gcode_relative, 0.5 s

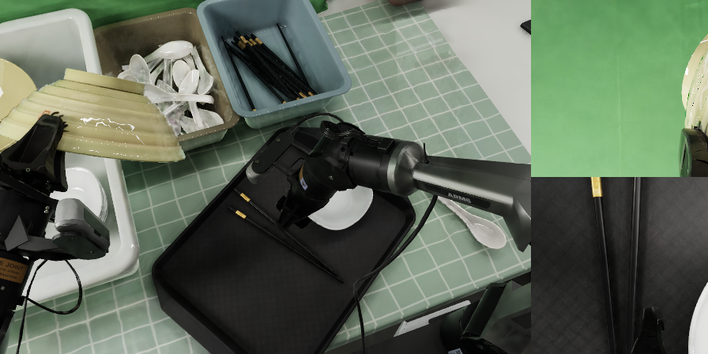R 264 -122 75, 16 7 -98, 54 -84 3, 52. L 313 152 355, 87 -49 6, 6 -2 -100, 4. Camera 7 21 749, 43 -14 -89, -31 -95 0

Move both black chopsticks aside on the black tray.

T1 G91 G1 X5.4 Y15.8 Z-0.8 A1.0 B-0.5 C0.2 S53.6
T2 G91 G1 X0.0 Y0.0 Z0.0 A0.0 B0.0 C0.0 S0.0
